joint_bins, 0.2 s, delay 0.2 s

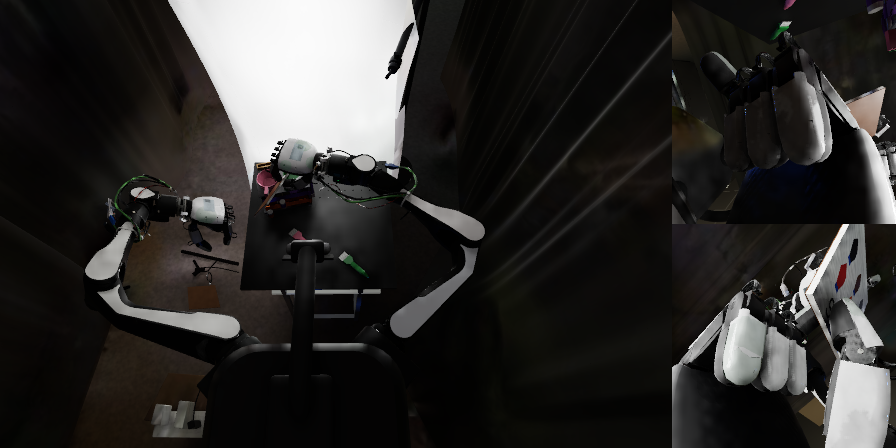R joints 5 -72 66 -86 25 22, 433 70 292, -32 64 -70, -45 -75 -48, 5, tips 37 86 67, 37 56 71, 23 74 6, 39 72 -7, 54 70 -19. L joints 32 -44 90 89 -84 -25, 325 278 144, -79 -22 -58, 30 -95 -4, 34, tips 34 -104 75, 36 -44 77, 19 -74 13, 34 -73 -1, 48 -73 -14. Camera -162 -47 1163, 46 -2 -89, -7 -100 -1

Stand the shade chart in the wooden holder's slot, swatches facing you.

121 107 137 131 66 126 0 128 128 128 128 128 128 128 128 128 128 128 128 128 128 128 149 132 120 120 126 198 107 128 128 128 128 128 128 128 128 128 128 128 128 128 128 128
